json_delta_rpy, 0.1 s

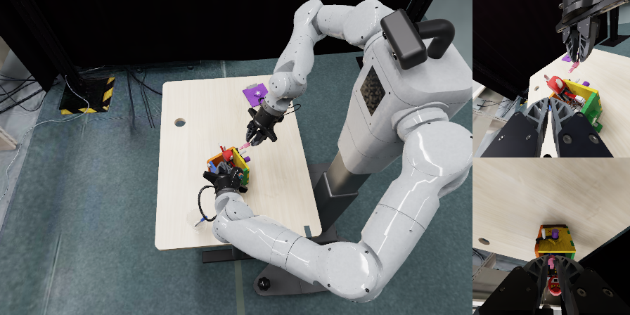R 336 -102 185, 43 20 -88, -43 90 0, 13. L 434 -11 201, 4 -91 -42, -83 20 -52, 0. Camera 428 470 1071, -4 -50 -86, -100 9 0

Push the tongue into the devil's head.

{"right": {"position": {"x": 3.6, "y": 3.0, "z": 1.7}, "rotation": {"roll": -0.1, "pitch": -0.1, "yaw": 0.1}, "grip": 0.00}, "left": {"position": {"x": 0.0, "y": -2.8, "z": -1.0}}}
